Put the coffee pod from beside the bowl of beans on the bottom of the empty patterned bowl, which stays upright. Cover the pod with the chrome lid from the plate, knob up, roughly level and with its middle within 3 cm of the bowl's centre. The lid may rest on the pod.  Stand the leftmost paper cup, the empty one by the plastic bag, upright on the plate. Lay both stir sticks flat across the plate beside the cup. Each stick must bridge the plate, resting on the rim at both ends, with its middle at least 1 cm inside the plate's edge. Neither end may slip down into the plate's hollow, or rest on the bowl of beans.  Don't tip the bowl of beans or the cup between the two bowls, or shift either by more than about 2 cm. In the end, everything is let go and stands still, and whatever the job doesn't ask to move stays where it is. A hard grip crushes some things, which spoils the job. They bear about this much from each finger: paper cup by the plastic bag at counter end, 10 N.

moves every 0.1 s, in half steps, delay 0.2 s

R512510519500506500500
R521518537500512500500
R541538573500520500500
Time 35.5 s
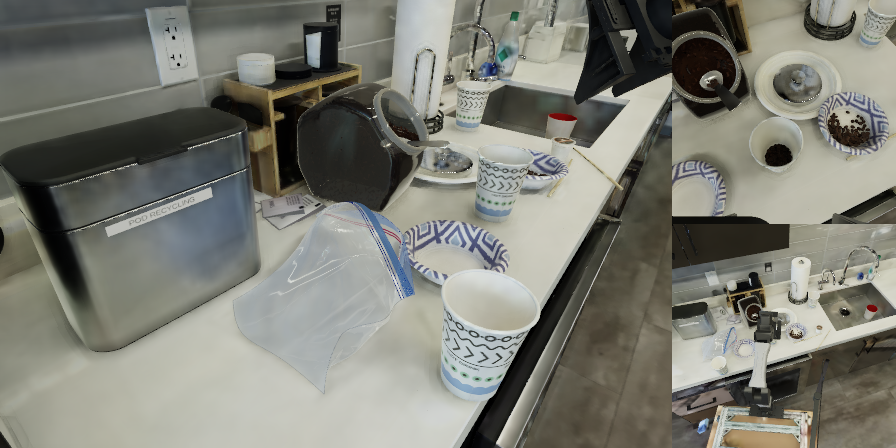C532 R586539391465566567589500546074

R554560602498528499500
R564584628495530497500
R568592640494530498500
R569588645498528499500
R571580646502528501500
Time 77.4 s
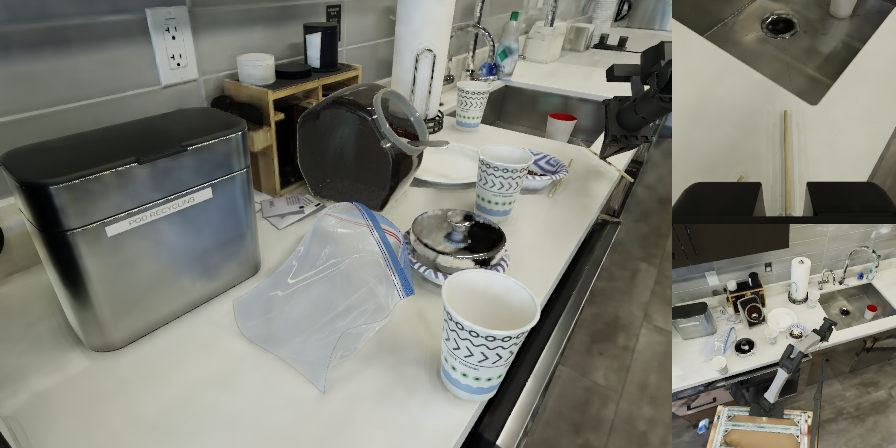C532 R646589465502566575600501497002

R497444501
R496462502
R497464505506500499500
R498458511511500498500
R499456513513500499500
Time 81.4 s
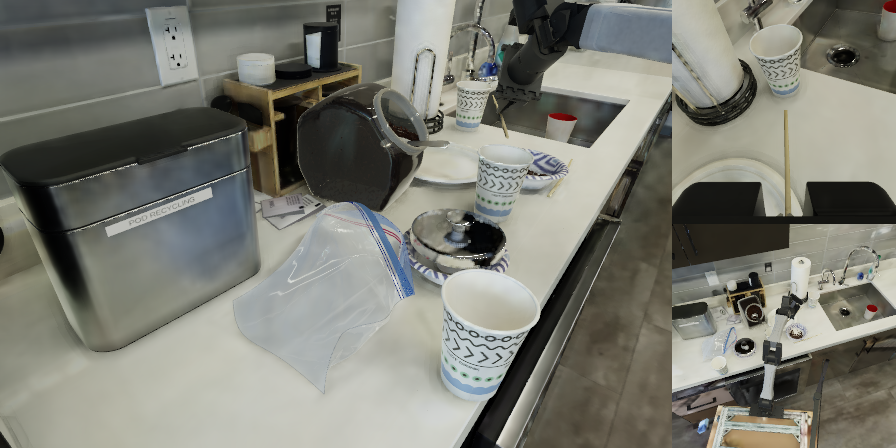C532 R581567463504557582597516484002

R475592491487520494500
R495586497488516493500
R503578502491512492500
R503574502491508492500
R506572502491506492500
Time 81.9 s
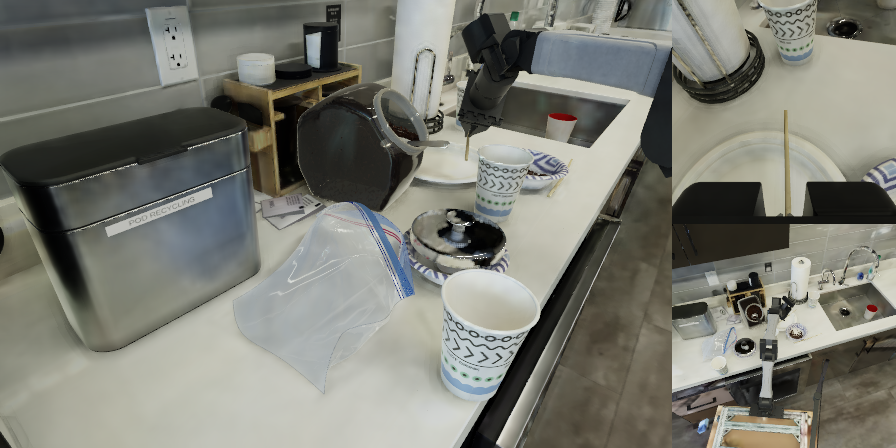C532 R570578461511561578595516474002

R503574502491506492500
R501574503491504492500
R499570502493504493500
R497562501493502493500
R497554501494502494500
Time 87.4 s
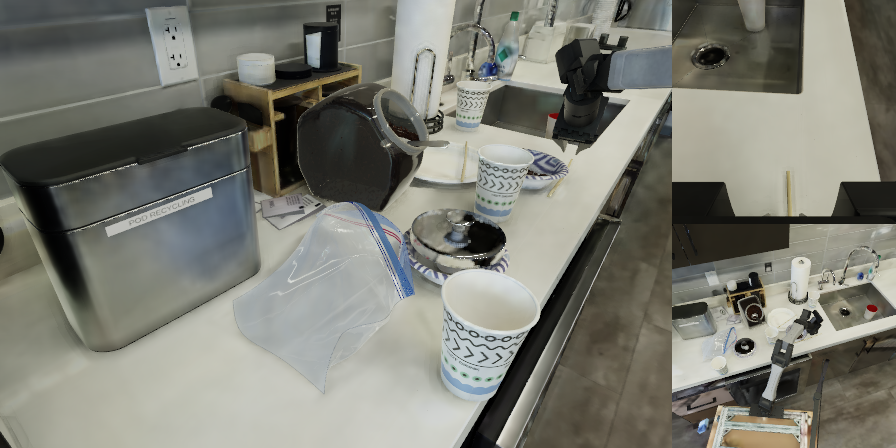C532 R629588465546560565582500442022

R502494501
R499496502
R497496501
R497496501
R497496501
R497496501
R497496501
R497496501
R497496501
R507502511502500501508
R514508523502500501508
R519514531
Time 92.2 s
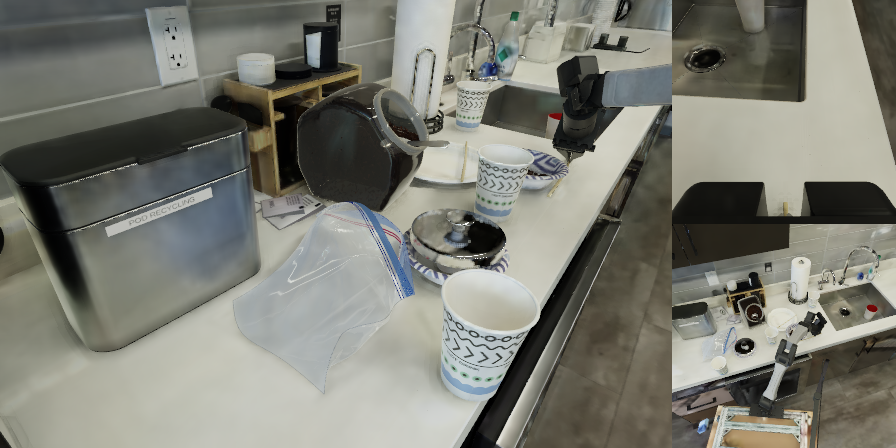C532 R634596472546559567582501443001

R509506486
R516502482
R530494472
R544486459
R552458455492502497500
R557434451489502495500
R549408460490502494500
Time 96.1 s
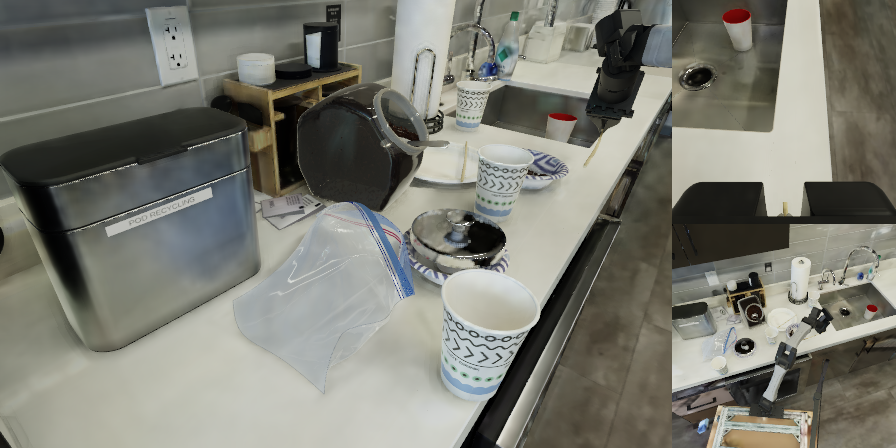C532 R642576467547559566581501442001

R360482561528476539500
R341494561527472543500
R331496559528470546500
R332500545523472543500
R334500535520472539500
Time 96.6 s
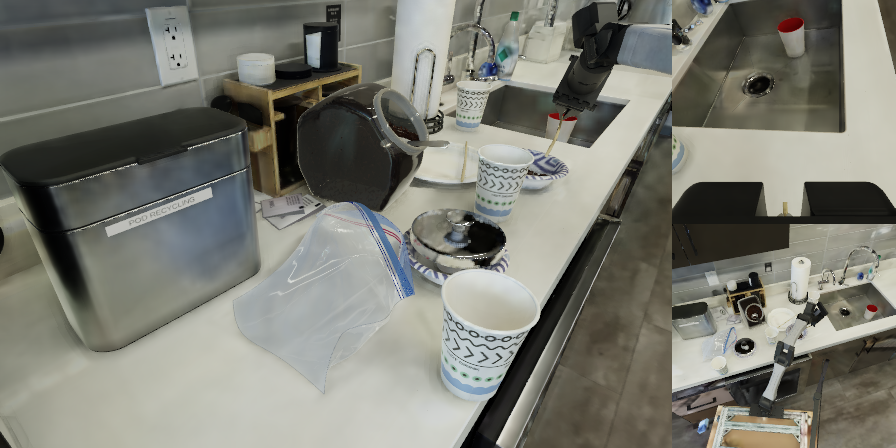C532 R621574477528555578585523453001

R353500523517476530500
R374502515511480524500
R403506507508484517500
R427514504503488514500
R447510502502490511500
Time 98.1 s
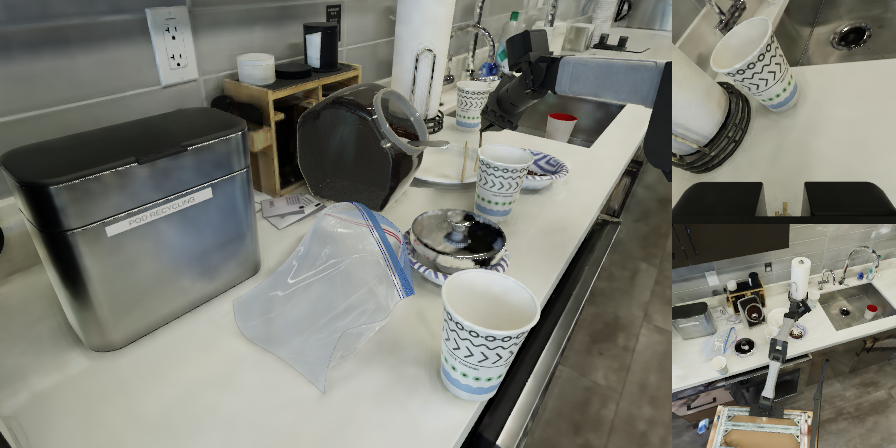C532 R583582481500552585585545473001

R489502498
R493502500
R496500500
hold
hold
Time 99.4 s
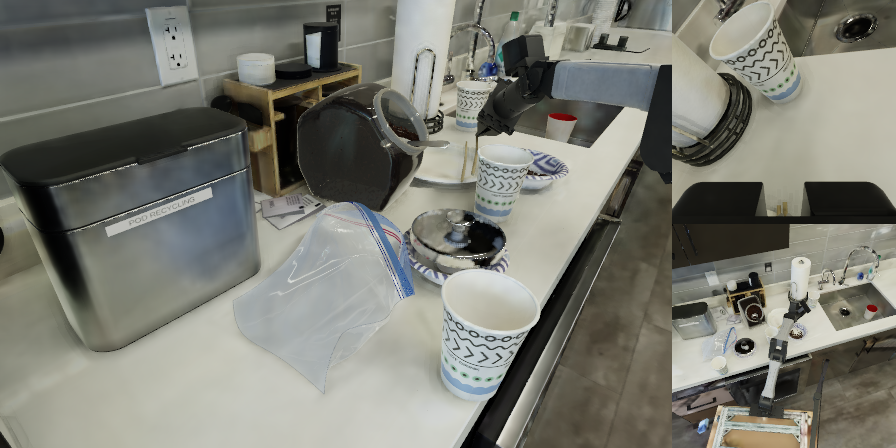C532 R581585481498554584585545473001

R506502502500502493500
R508506503499502490500
R508508503499502490500
R509506501499500490500
R508500498499500490500
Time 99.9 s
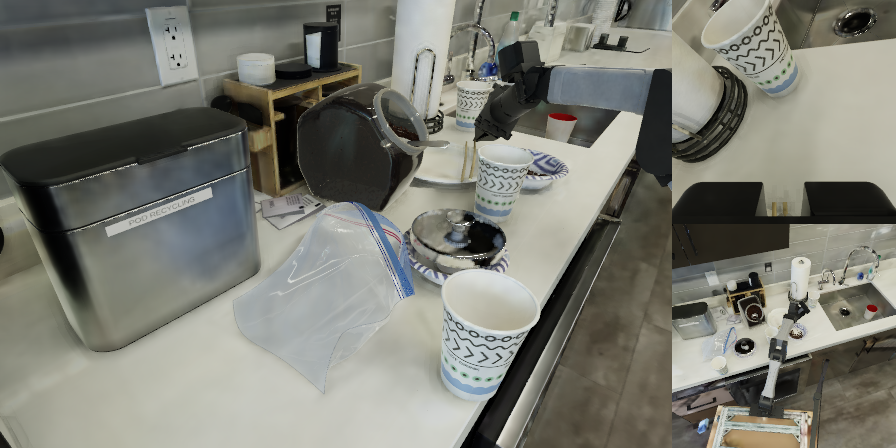C532 R581588481499555584586544473001

R508494498500500493500
R507494500500500493500
R507494500500500493500
R507494500500502493500
R507496497499502494500
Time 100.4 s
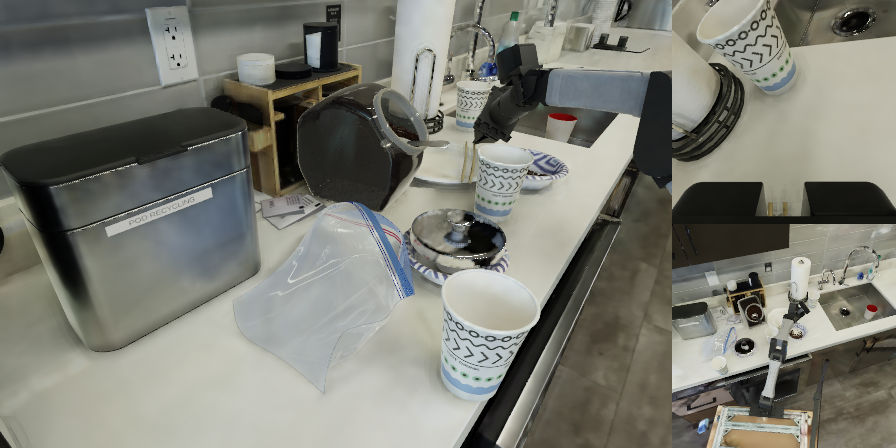C532 R581589481499555584586543473001

R505498496
R503502495
hold
hold
hold
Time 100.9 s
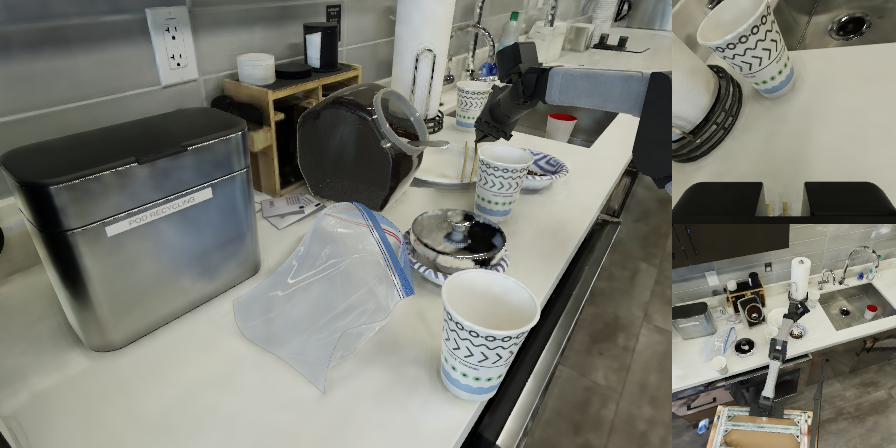C532 R582588481501555583587540472001

hold
R499496502
R499496502
hold
hold
hold
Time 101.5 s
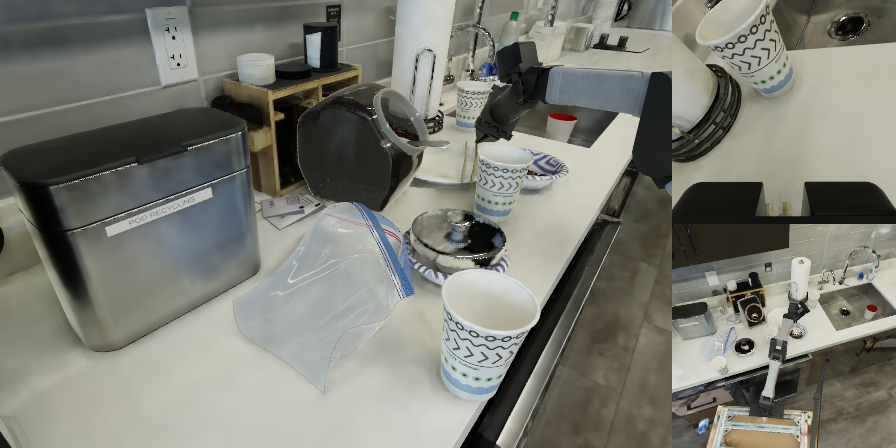C532 R582588481501555583587540472001

hold
R500500500500500500513
R500500500500500500513
R500500500500500500507
hold
hold
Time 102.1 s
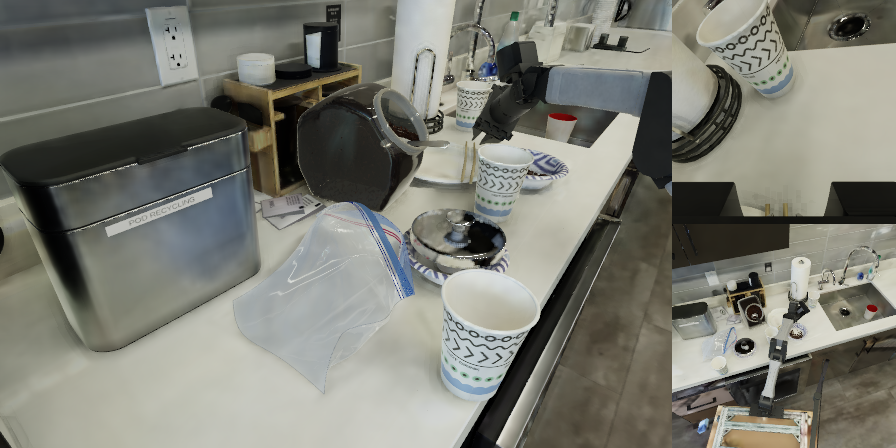C532 R582588481501555583587540472015

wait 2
R500478500504500500500
R500456500510500504500
R497414493514498504500
R497374486518496505500
R488348452518490502500
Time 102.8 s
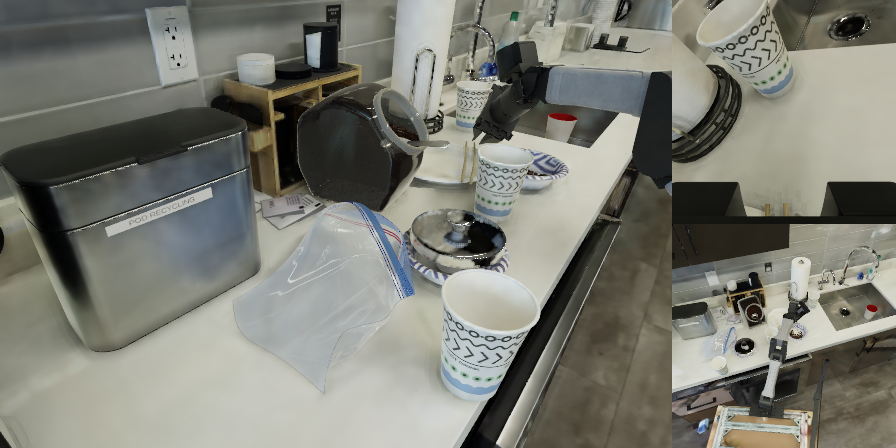C532 R582588481501555583587540472014

R481334417517484499500
R471348378513476494500
R460368361514468492500
R457392355514464490500
R458410353512462489500
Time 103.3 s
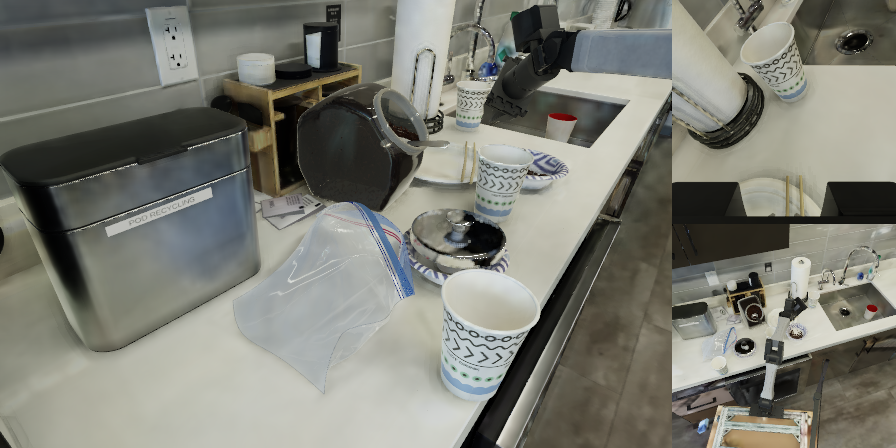C532 R580570467498553585590539479014

R460428350512460489500
R462438346513458487500
R463452342513456487500
R463462342515454488500
R461472341515452488500
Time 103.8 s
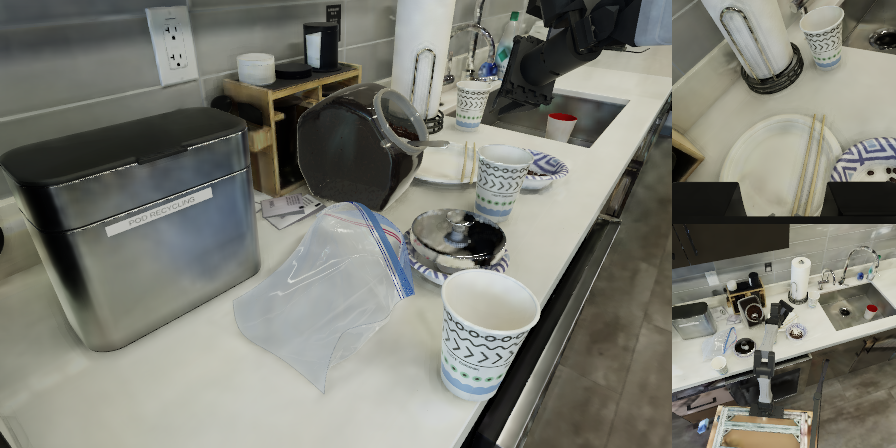C532 R572558436482552583595530502014

R462478339514450490500
R463482342514448490500
R464484340514444490500
R466490337514442490500
R468500333513440487500
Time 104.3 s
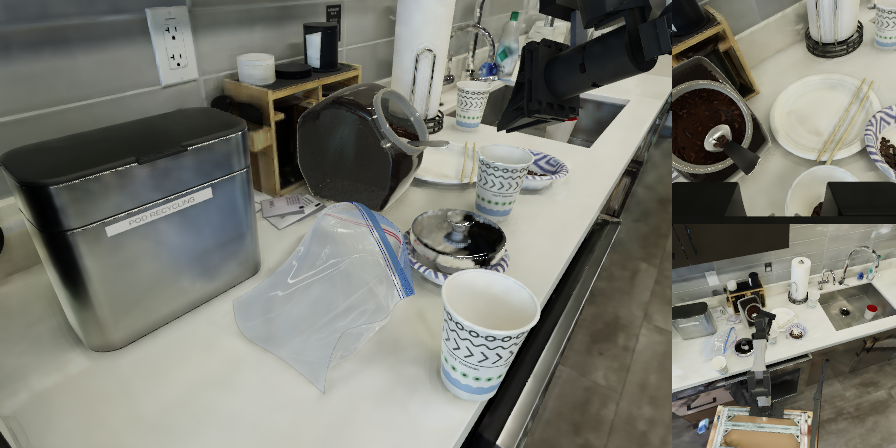C532 R563555403460550577592522534014

R473508329511436486500
R475514330510434485500
R477518334510432485500
R479520335510430485500
R485522356510436488500
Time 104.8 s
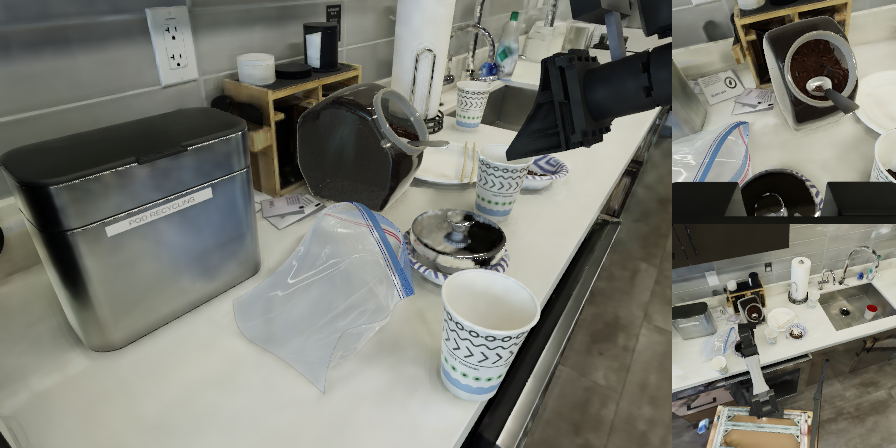C532 R554552370434547559571512570014

R491522376510444488500
R497520404508456491500
R500518422507462493500
R502518440506470494500
R506516449505476496500
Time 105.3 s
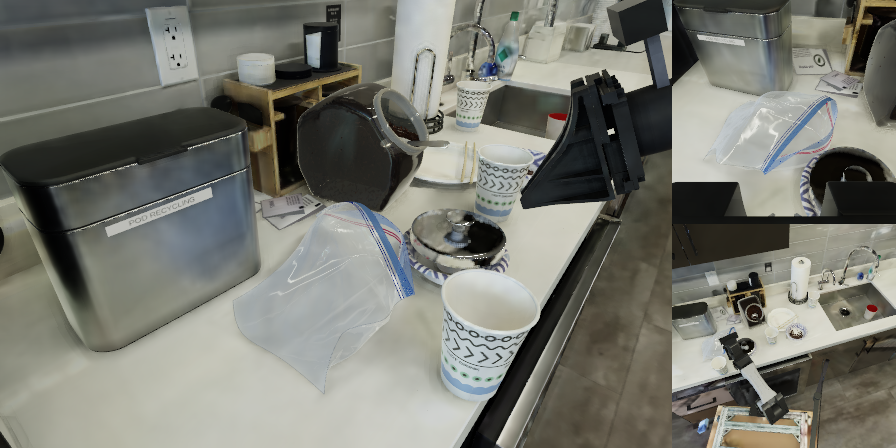C532 R548553344419548533539504592014

R507514459502480497500
R508512465502484497500
R509510478501488498500
R511510483501492498500
R513510491
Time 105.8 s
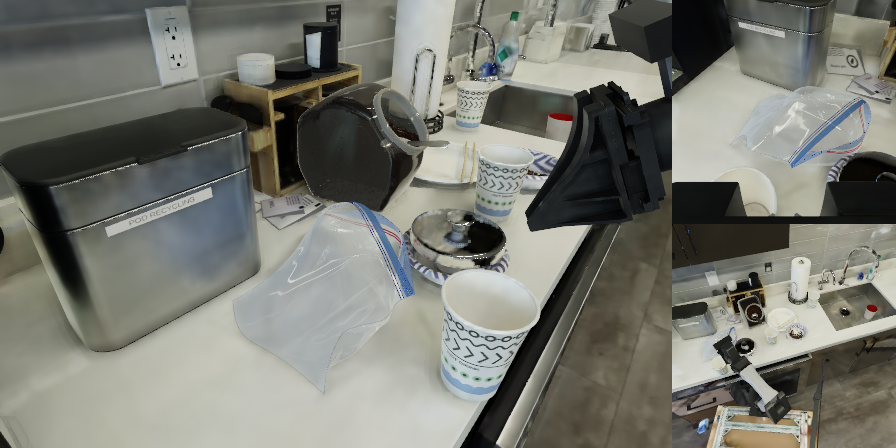C532 R547554336416549523527501596014

R513510491
R514510492
R514510492
R511508493
R505504496
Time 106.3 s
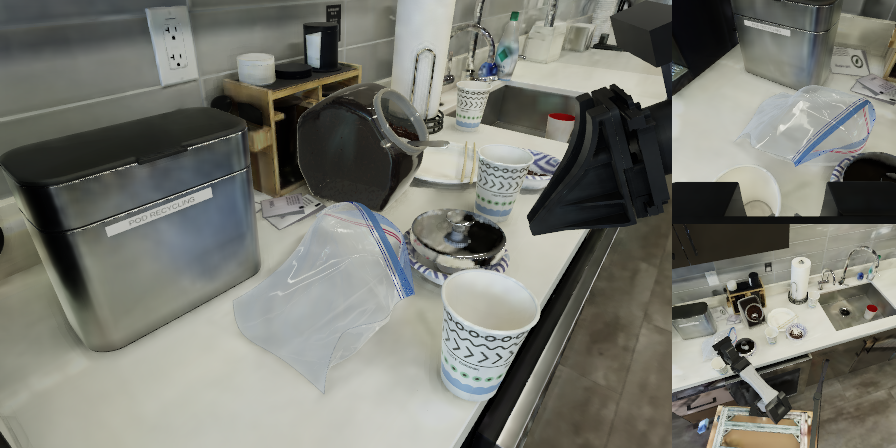C532 R547555335416549522525500597014

R501504498
hold
hold
hold
hold
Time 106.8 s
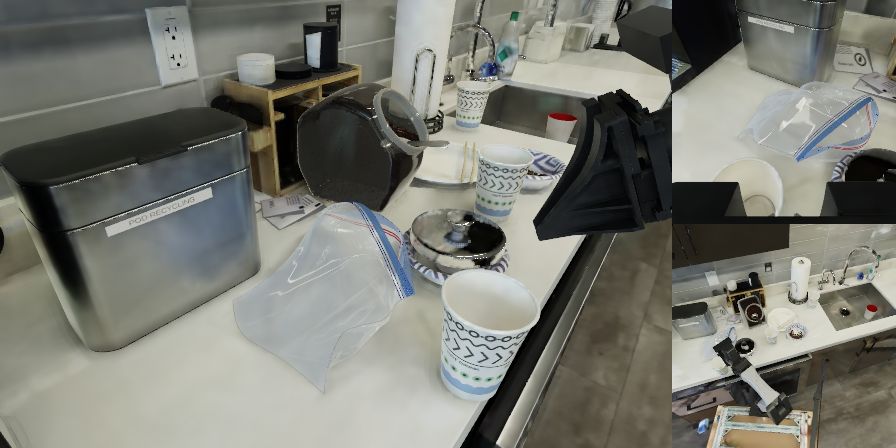C532 R548555334415549521524500597014

hold
R487506501500500500510
R476516504500500500510
R461524506500500500506
R450530508
R447528509
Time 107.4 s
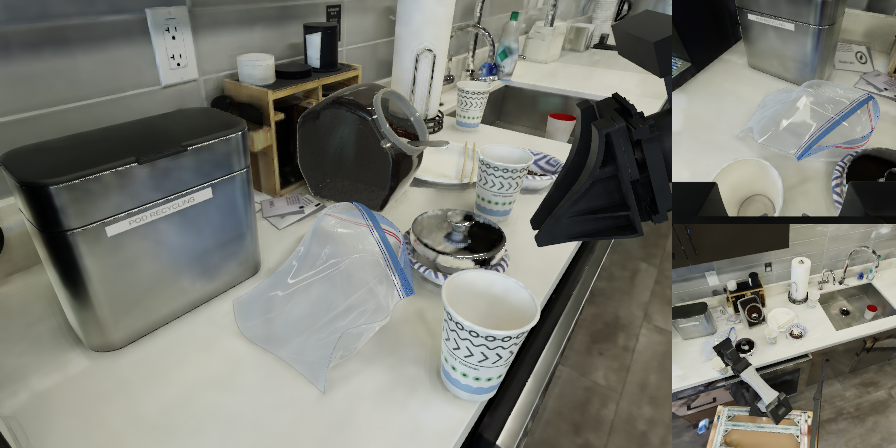C532 R548557334416550520524500597026

R449524510502500508500
R460510508504500509500
R465508506504500509500
R468506506502500511500
R472510506502500508500
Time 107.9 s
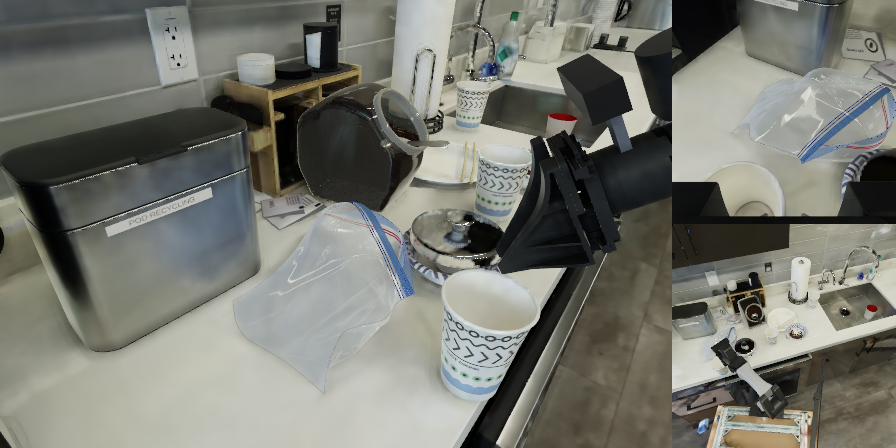C532 R542565335417553519523500597025

R478514505501500506500
R478510505501500506500
R481506504503500507500
R481508504503500507500
R481510504501500506500
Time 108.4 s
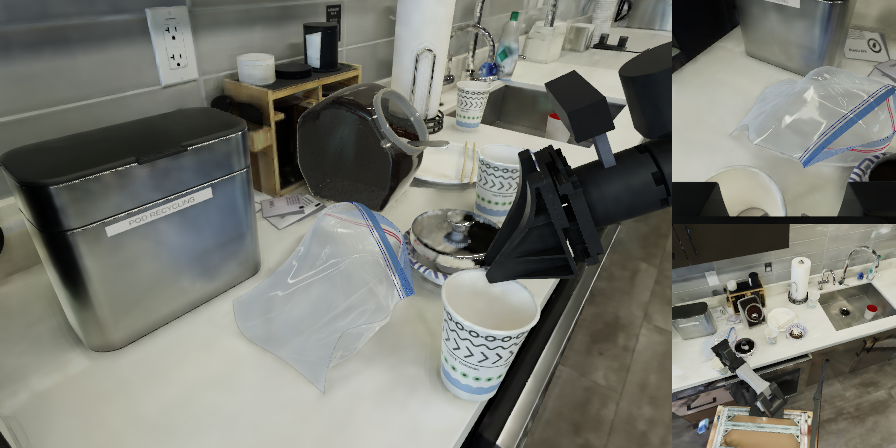C532 R539568335417552519523500597025

R481508504
R481506504
R483502504501500506500
R486498503501500506500
R487496501
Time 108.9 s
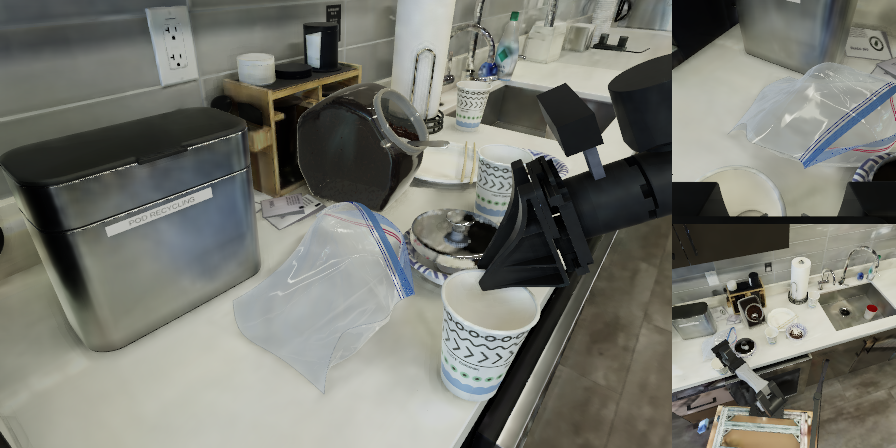C532 R538571336416551519523500597025

R487496501
R489496502
R489496502
R490498501
R493500500
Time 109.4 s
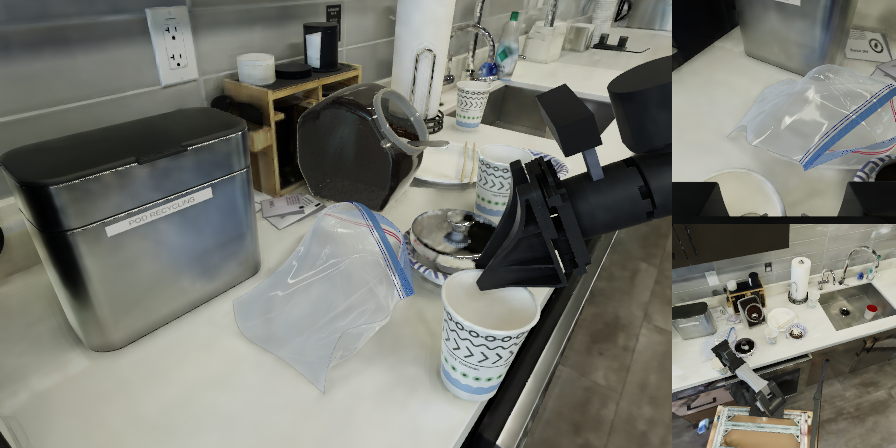C532 R538571336416550520523500597025

hold
hold
hold
hold
hold
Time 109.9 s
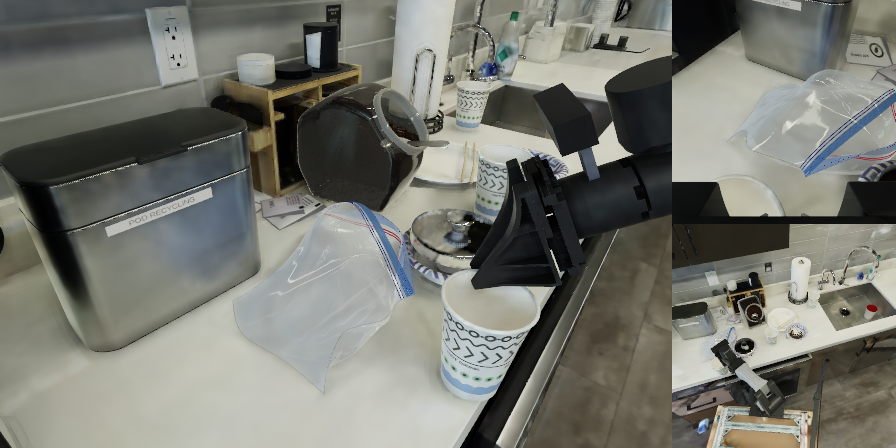C532 R536571336415549520523500597025

R502502501500502500481
R502502501500502500481
R502500501500500500493
hold
hold
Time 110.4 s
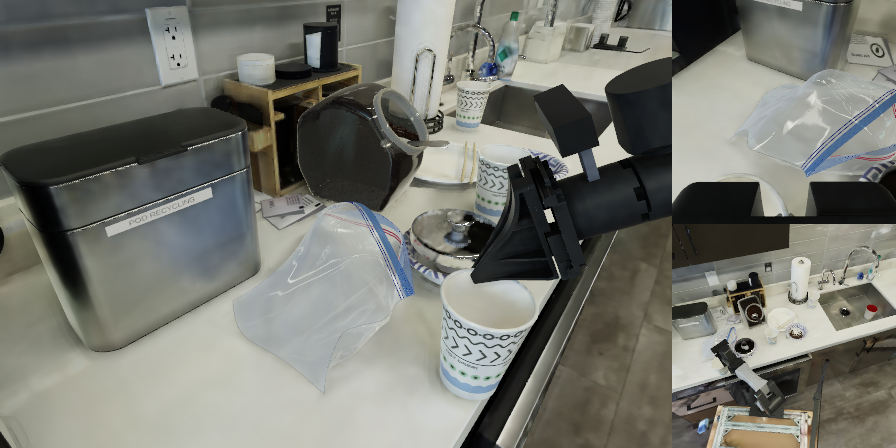C532 R536571336415549519522500597003

hold
R502490501
R502478501
R502456501
R502432501
R499406502
R502396501
R506416502
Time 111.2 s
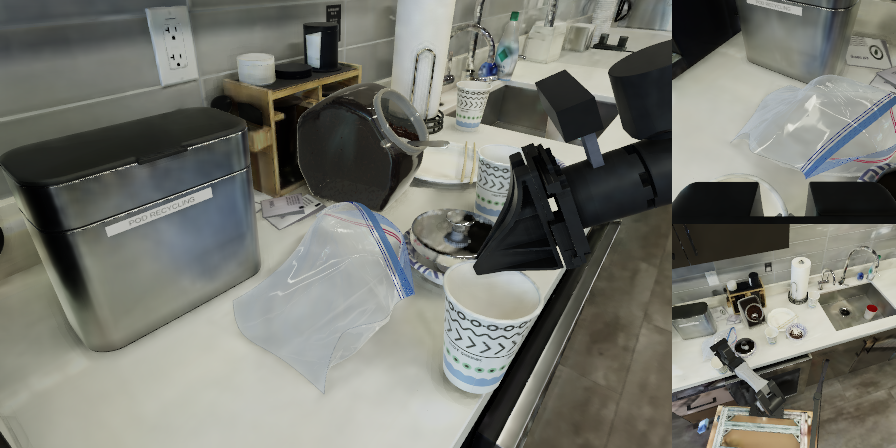C532 R536566336415549519522500597004

R510438499499502494500
R513474499496502491500
R513496499498500489500
R510504499498500492500
R507500500
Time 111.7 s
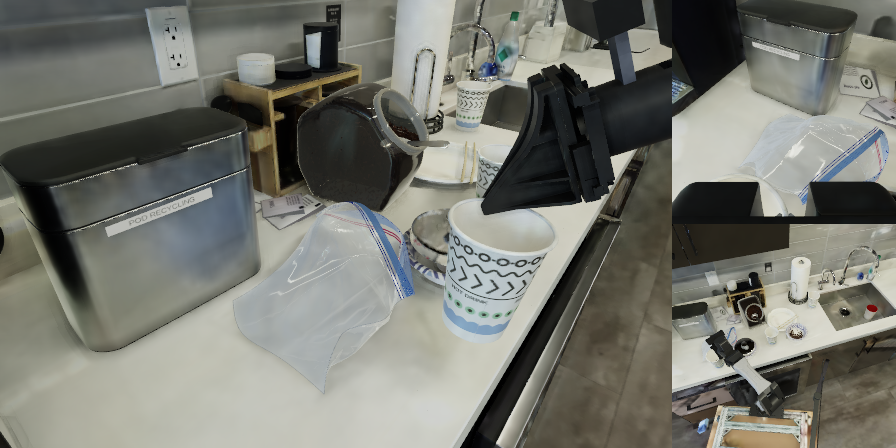C532 R535551336414546520522500597004

R504494500
R502492501
R502490501
R499488502
R499492502
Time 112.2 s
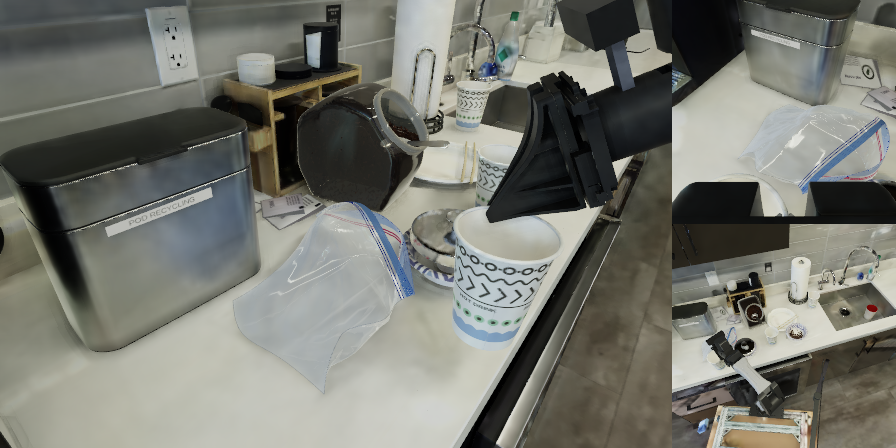C532 R537552336415550519522500597004

hold
hold
hold
R517494511500506500500
R534484524500510500500
R569468548499522502500
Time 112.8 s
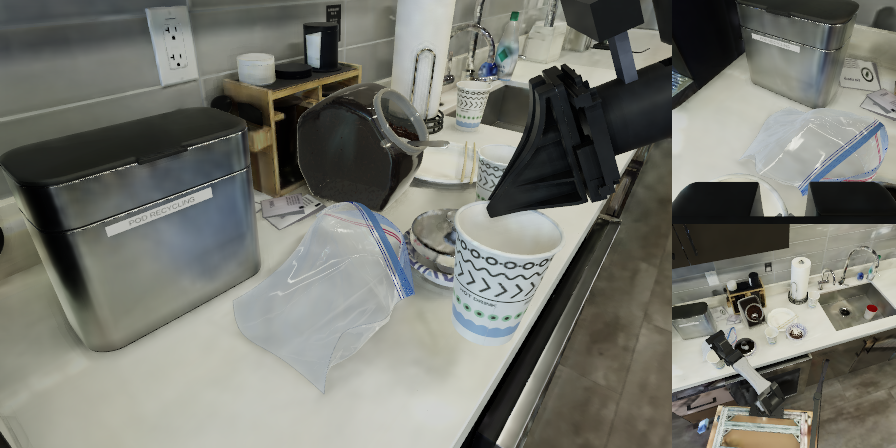C532 R537551336415549519522500597004

R597448568501532506500
R618434584503542507500
R627434592503548507500
R626448601501554503500
R624464607498556499500
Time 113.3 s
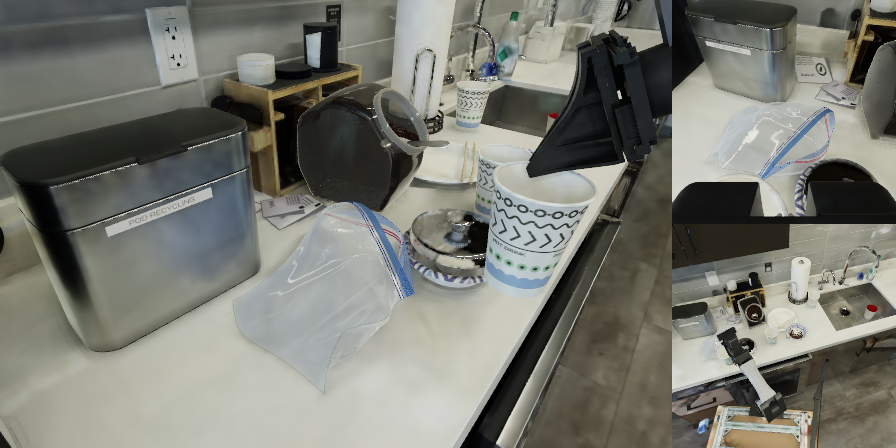C532 R551544349420548536541500591004

R612470611497556498500
R603468617498556499500
R584468626498552499500
R569470634500548500500
R554480643500540500500
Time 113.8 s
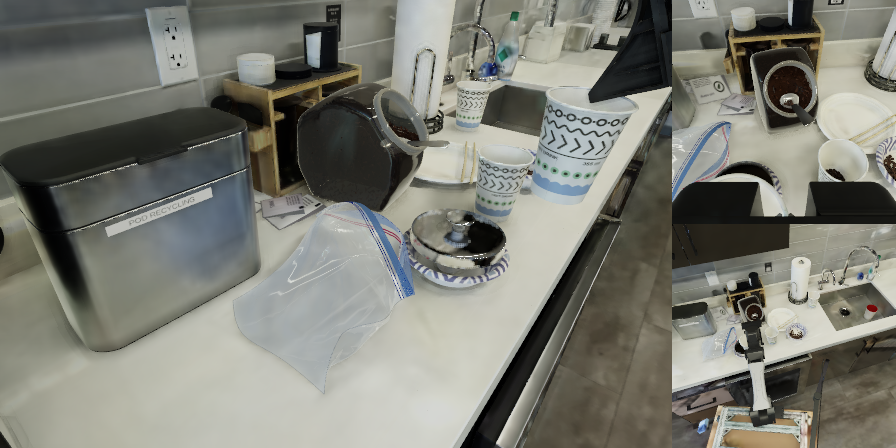C532 R575533374442545568576500565004

R543486650502536501500
R521488658505528503500
R504484666510522504500
R486480668513514506500
R475474671513510506500
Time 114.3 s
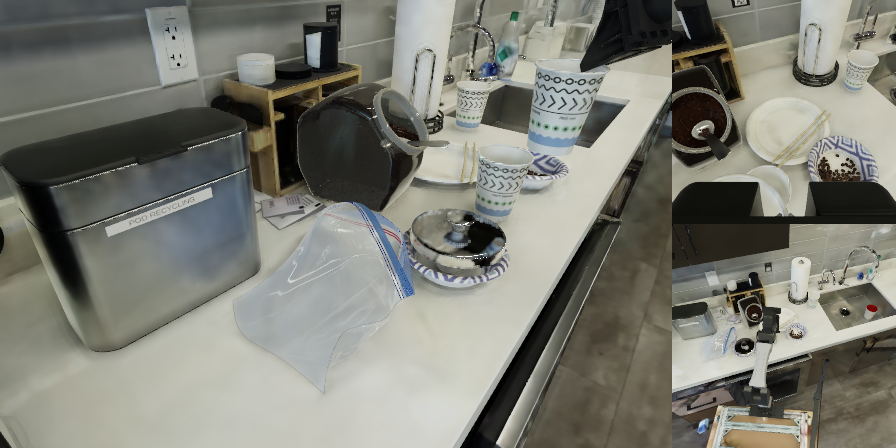C532 R585532405463550579591500542004

R462476665515506507500
R452478662513504506500
R447512644511502505500
R445542633508500503500
R446586612
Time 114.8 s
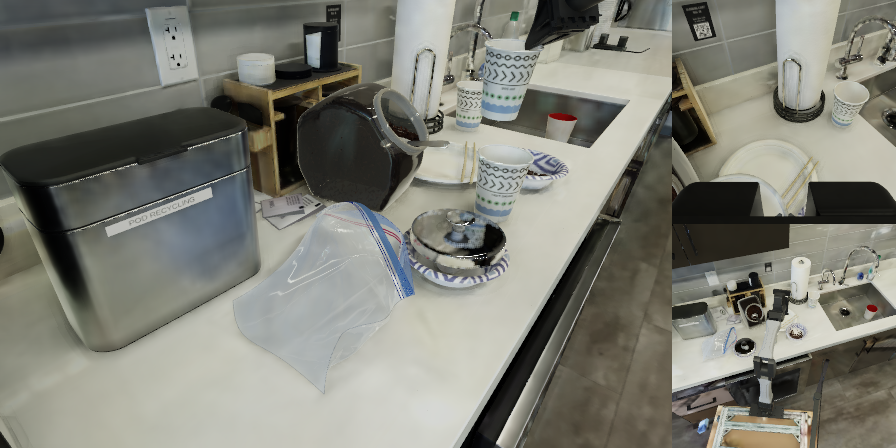C532 R578531439467545583593500537004

R442602610503498502500
R446600593
R446584582507496504500
R455560559508496503500
R463542543510498504500
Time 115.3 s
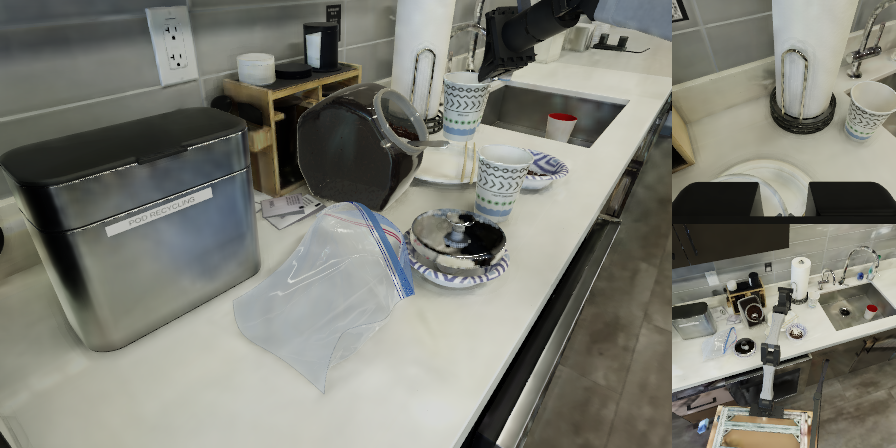C532 R569552461468548581593500537004

R475530524505498503500
R482530517
R487540513500498500500
R487552509
R489546507497500498500
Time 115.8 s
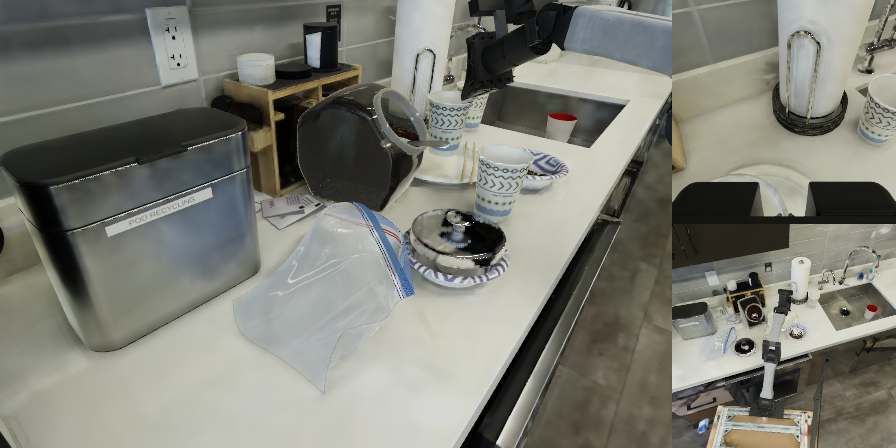C532 R566561467467547582593500538004

R490544505
R490538505
R490536505497500501500
R491528504
R491518504
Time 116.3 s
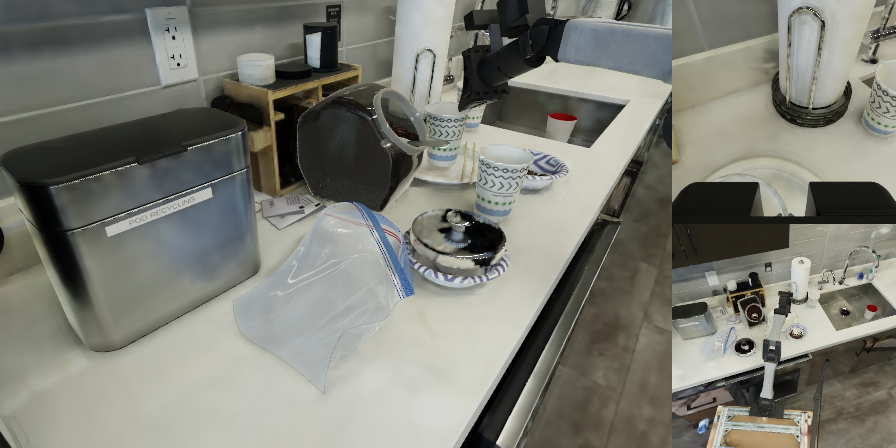C532 R565566467467550580593500538004

R491516504
R491516504
R491516504
R491516504
R491516504
R492518502
R496516500
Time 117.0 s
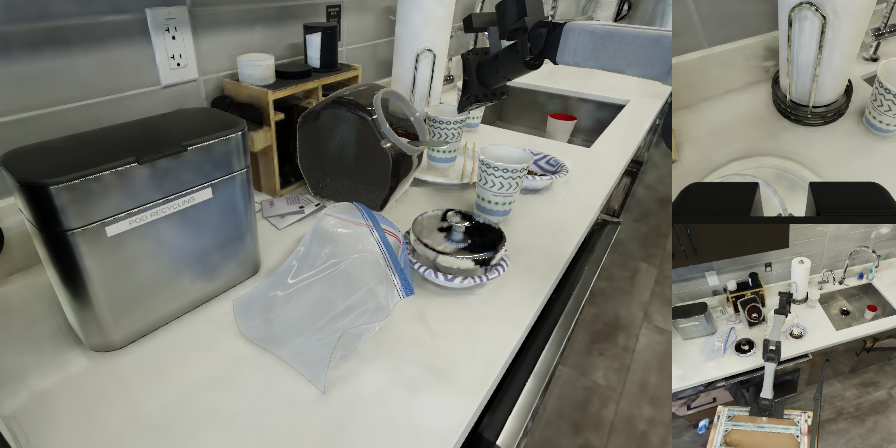C532 R565567468467549580593500538004

R500510500
hold
hold
hold
R502500501501500498526
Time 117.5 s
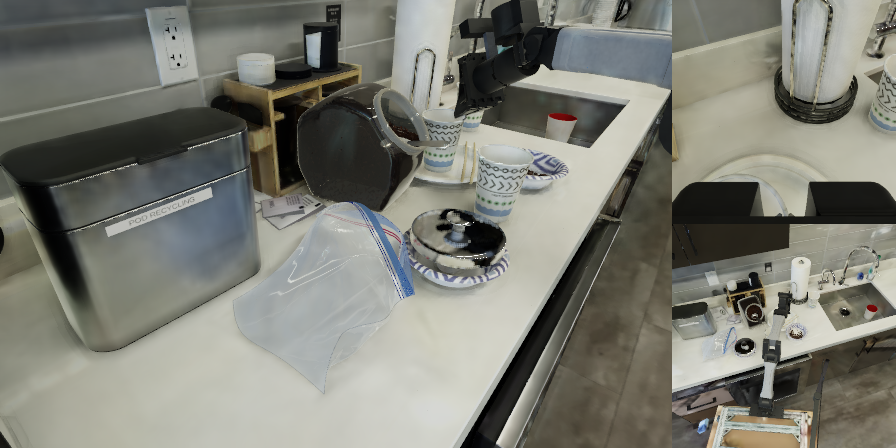C532 R564569468467550580592501538004

R502498501501500498526
R502500501501500498516
hold
hold
hold
